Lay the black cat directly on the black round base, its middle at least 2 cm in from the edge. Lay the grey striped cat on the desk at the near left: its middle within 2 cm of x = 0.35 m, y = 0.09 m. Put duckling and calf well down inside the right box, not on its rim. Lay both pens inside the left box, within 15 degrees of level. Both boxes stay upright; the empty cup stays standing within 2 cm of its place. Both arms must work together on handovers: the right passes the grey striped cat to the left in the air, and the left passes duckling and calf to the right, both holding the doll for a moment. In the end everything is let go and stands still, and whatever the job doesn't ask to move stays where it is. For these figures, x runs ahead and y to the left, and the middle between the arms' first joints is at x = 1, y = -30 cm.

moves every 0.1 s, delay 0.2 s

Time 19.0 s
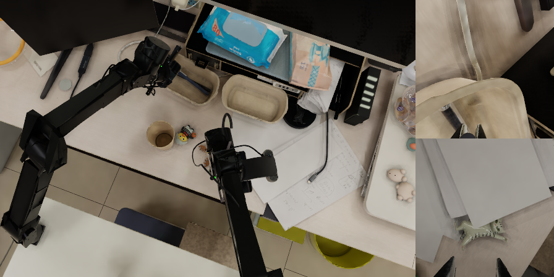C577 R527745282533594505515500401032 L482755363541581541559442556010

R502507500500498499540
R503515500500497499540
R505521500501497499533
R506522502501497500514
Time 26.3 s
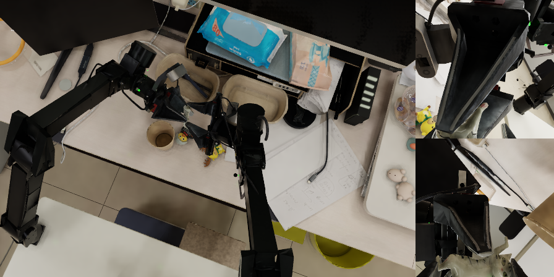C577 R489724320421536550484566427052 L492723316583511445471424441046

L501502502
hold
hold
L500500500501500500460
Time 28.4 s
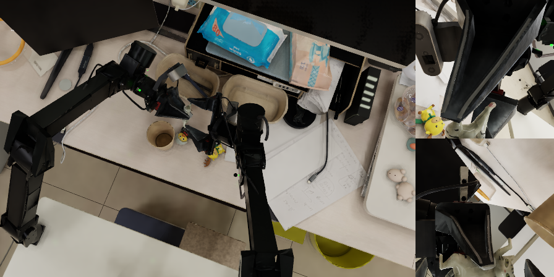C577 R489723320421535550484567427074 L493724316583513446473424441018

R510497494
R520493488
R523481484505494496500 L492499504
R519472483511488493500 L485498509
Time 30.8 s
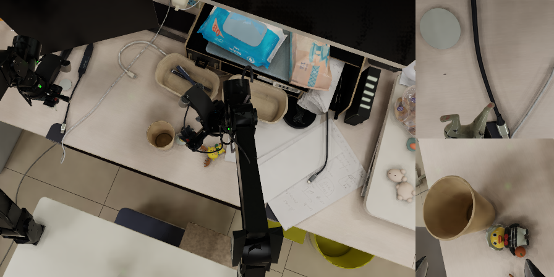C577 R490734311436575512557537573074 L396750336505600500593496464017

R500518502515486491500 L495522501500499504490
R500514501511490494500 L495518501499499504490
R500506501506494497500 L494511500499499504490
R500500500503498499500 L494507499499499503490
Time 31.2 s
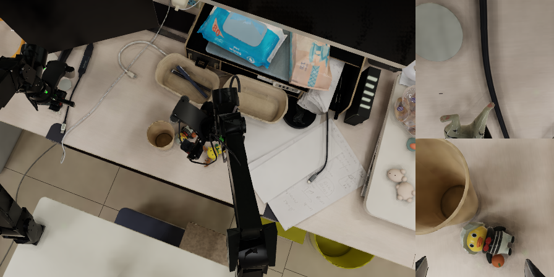C577 R489744312444581516543513589074 L395759336503600500593497464017

L495504498499499503490
L495503498499499503490
L495503498498499503490
L496502498498499503490
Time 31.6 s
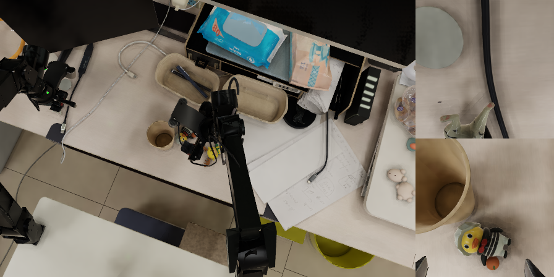C577 R489745312444581518541508591074 L395761336503600501593497464017

L496502498499499503490
L497502499
L498501499
hold
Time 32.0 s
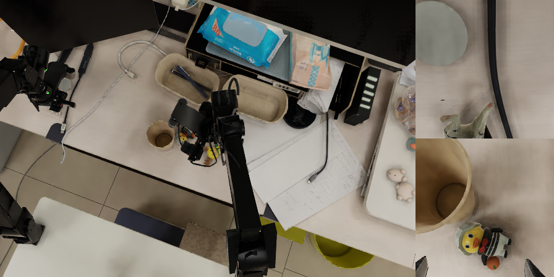C577 R489745312444581518541508591074 L394761336501600500594499465017

hold
R498509501500499499507 L500500500500500500518
R496518502500499499507 L500500500500500500518
R493525504 L500500500500500500514
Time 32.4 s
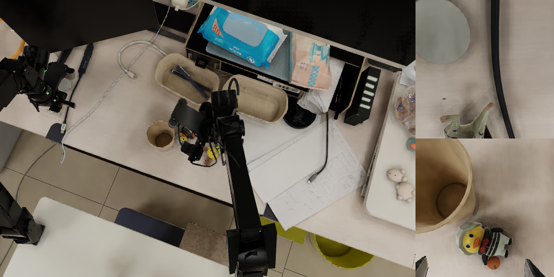C577 R489745312445581517541508591075 L393761336500600500594500465019

R493529504
R494526505 L500488500
R494523505 L500477500
R495519505 L504460498503502498500
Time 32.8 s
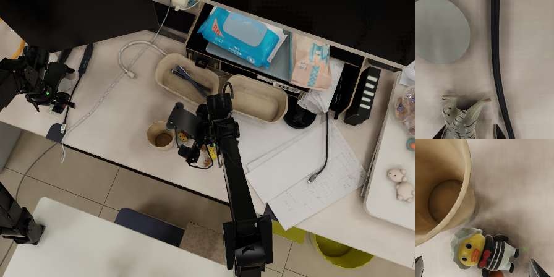C577 R487753312445582517539508592080 L393761336500600499594499465034

R496516504 L508449495505505495500
R498510503 L518454491512511487500
R500506502 L526465487517516481500
R500504501 L530472488521520478500
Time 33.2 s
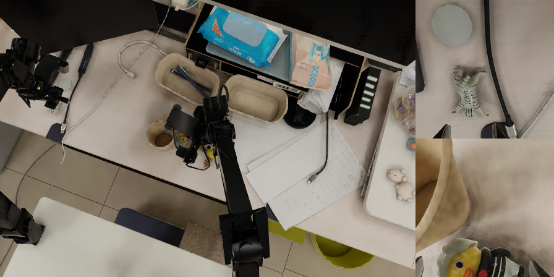C577 R485759313445582517539507592080 L395747335504600505593498462034

R500504501 L530473492523520477500
R500504501 L530473493524520477500
R500503501 L531471493524521477500
R500502501 L531470492525521477500
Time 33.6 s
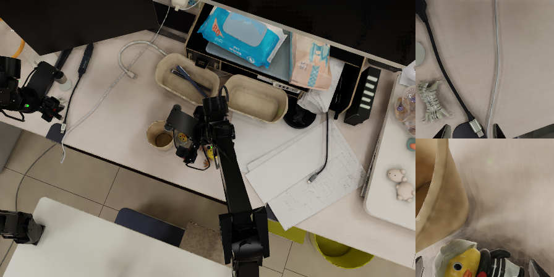C577 R485759313445582517539507592080 L405736329533591524580486442034

L532470491525521477500
L532469491525521477500
L531467490525521477500
L527469490523518479500
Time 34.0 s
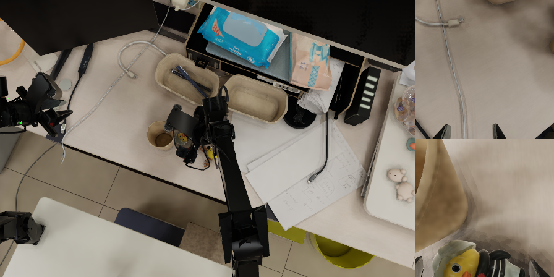C577 R485760313445582517539507592080 L415728324564569535560485421034

L525471490521517482500
L519476493517513486500
L515479494513510489500
L509486496508506493500
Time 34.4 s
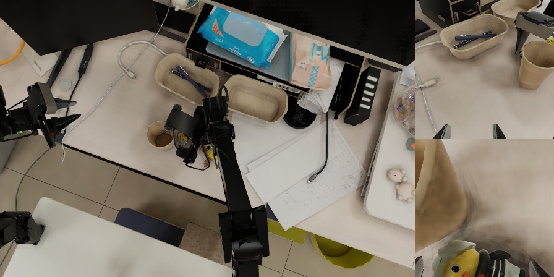C577 R485760313445582517540508592080 L424719321584542534540494409034

L505491498505504496500
L503494499502503497500
L502495498502503498500
L502496498502502498500
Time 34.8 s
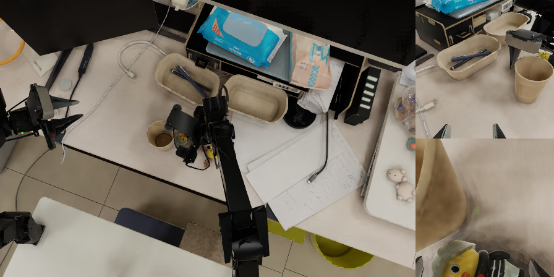C577 R485760313445582517540507592080 L426716320588534533535499407034

L502496498502502498500
L502496499
L501497499
hold
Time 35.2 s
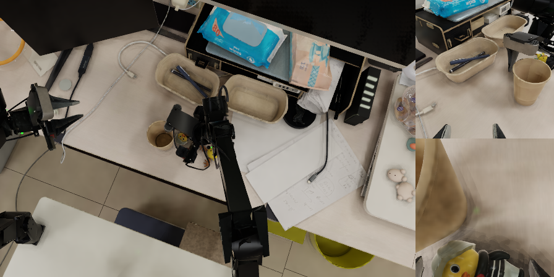C577 R485760313445582517540507592080 L426715319589532532534499406034

hold
hold
hold
R500500500500500500460
R500500500500500500460
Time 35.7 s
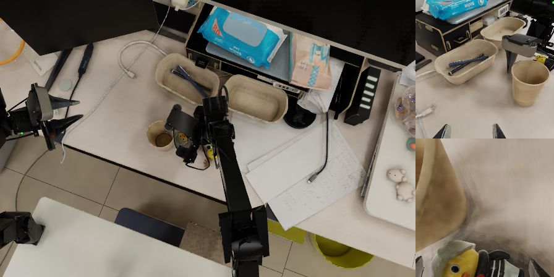C577 R485760313445582517540507592080 L427715319590531532533500406034

R500500500500500500460
R500500500500500500460
R500500500500500500460
R500500500500500500460
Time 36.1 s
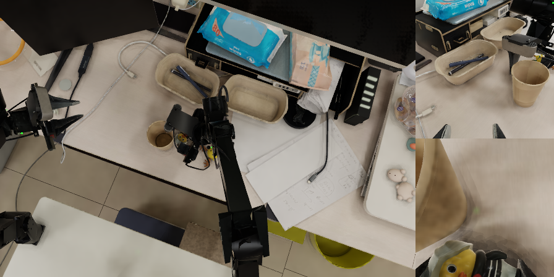C577 R485760313445582517540507592063 L427715319590531532533500406034

R505494501500501501490
R510487503500502501490
R514487504500508501490
R514489505500512501490
R513493506500516501490
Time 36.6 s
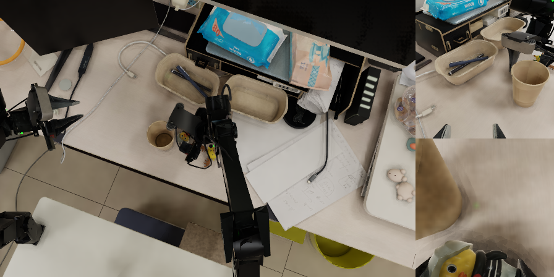C577 R487758314445582518542508590063 L427715319590531532533500406034

R512496507500517501490
R513495508501517500490
R513495509501517500490
R514494509501518501490
